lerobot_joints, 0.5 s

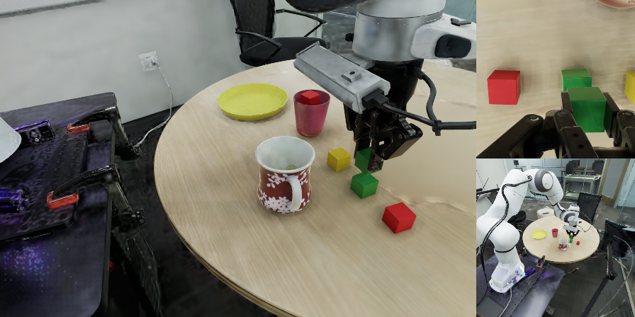R joints -9 42 -10 -109 14 152 -29, 592 -200 73, 2 1 -100, 1 100 1, 30. Camera 306 -496 375, 20 77 -61, 95 -31 -9
{"j1.pos": -8.6, "j2.pos": 42.1, "j3.pos": -9.9, "j4.pos": -108.8, "j5.pos": 14.0, "j6.pos": 152.0, "j7.pos": -29.1, "grip.pos": 34}

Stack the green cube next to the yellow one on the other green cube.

{"j1.pos": -8.2, "j2.pos": 43.8, "j3.pos": -10.5, "j4.pos": -106.2, "j5.pos": 12.6, "j6.pos": 149.8, "j7.pos": -28.2, "grip.pos": 0}
